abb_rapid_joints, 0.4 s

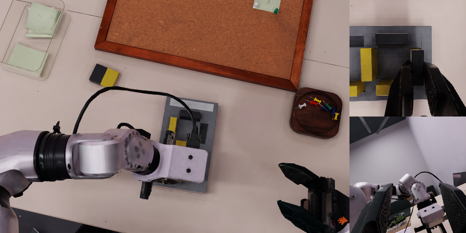R joints -10 -50 -12 3 83 29 81, 229 -165 246, 19 84 51, 92 3 -40, 51. L joints -70 34 -58 -16 -51 71 -24, 234 -22 59, 0 -48 -88, -100 -8 4, 12. Camera 143 -37 844, 23 5 -97, 23 -97 0
T_ROB_R: MoveAbsJ [-9.8,-50.2,-11.9,2.6,83.2,29.1,81.4], vmax, fine, tool0;
T_ROB_R: g_MoveTo 50.7;
T_ROB_L: MoveAbsJ [-70.2,34.4,-58.5,-15.8,-50.9,70.6,-23.8], vmax, fine, tool0;
T_ROB_L: g_MoveTo 11.7;

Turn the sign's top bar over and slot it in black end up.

T_ROB_R: g_MoveTo 52.3;
T_ROB_L: MoveAbsJ [-69.7,31.3,-60.3,-16.0,-50.3,73.4,-19.5], vmax, fine, tool0;
T_ROB_L: g_MoveTo 0.0;
